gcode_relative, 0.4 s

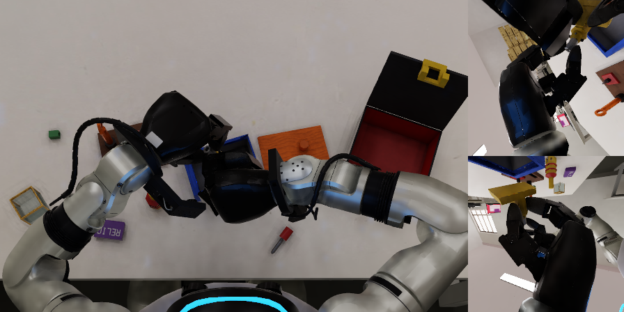R 263 6 104, 78 35 -51, -54 78 -30, 11, tips 6 76 128, 5 95 125, -40 44 61. L 283 29 132, 11 -27 -95, -52 80 -29, 12, tips -1 -77 128, -1 -93 130, -41 -42 56. Camera 0 -15 874, 34 0 -94, -2 -100 -1

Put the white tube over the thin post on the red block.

T1 G91 G1 X-0.3 Y1.1 Z0.5 A0.2 B-0.1 C0.2 S0.0
T2 G91 G1 X12.2 Y15.3 Z22.1 A1.7 B-0.6 C1.1 S0.0
